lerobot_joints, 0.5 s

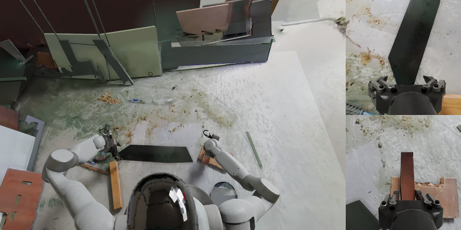R joints -40 51 -19 81 105 -24 59, 441 -295 70, 24 -12 -96, -44 -90 0, 41. L joints -9 -47 100 -59 -48 2 31, 457 314 71, 6 -27 -96, -97 -22 0, 96. Camera 35 -21 1541, 42 -2 -91, -6 -100 -1
{"right_j1.pos": -40.0, "right_j2.pos": 50.9, "right_j3.pos": -19.0, "right_j4.pos": 80.9, "right_j5.pos": 104.9, "right_j6.pos": -24.1, "right_j7.pos": 58.7, "right_grip.pos": 42, "left_j1.pos": -8.6, "left_j2.pos": -46.6, "left_j3.pos": 99.6, "left_j4.pos": -58.8, "left_j5.pos": -47.8, "left_j6.pos": 1.7, "left_j7.pos": 31.4, "left_grip.pos": 99}

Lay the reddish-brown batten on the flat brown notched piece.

{"right_j1.pos": -37.9, "right_j2.pos": 53.5, "right_j3.pos": -20.2, "right_j4.pos": 79.1, "right_j5.pos": 106.0, "right_j6.pos": -21.7, "right_j7.pos": 60.9, "right_grip.pos": 0, "left_j1.pos": -8.6, "left_j2.pos": -46.6, "left_j3.pos": 99.6, "left_j4.pos": -58.8, "left_j5.pos": -47.8, "left_j6.pos": 1.7, "left_j7.pos": 31.5, "left_grip.pos": 100}
